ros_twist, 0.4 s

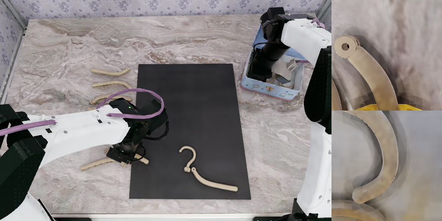R 463 -271 15, 6 12 -99, -97 24 -3, 20. L 215 138 13, 10 26 -96, 93 -38 0, 12. Camera 1 -1 704, 44 2 -90, 0 -100 -2

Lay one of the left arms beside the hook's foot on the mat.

right_twist: {linear: {x: 0.000, y: 0.000, z: 0.000}, angular: {x: 0.00, y: 0.00, z: 0.00}}
right_gripper: {position: 0.020}
left_twist: {linear: {x: 0.010, y: -0.010, z: 0.044}, angular: {x: -0.13, y: -0.13, z: 0.00}}
left_gripper: {position: 0.000}
